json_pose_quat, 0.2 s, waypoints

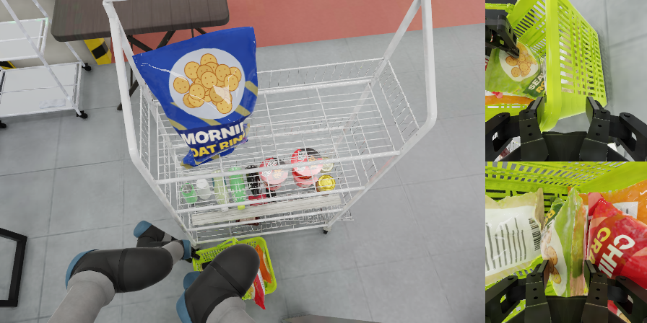R 266 15 180, 2 -53 -85, 5 -84 53, 42. L 384 191 162, -43 -63 -64, 0 72 -70, 50. Camera 152 1 1651, 42 -7 -91, -15 -99 1
{"right": {"position": [0.266, 0.015, 0.180], "rotation": [0.277, 0.960, 0.029, 0.004], "gripper": 0.042}, "left": {"position": [0.384, 0.191, 0.162], "rotation": [0.205, -0.081, -0.903, 0.369], "gripper": 0.050}}

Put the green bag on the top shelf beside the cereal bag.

{"right": {"position": [0.276, 0.020, 0.183], "rotation": [0.279, 0.960, 0.026, 0.008], "gripper": 0.043}, "left": {"rotation": [0.204, -0.082, -0.904, 0.367]}}
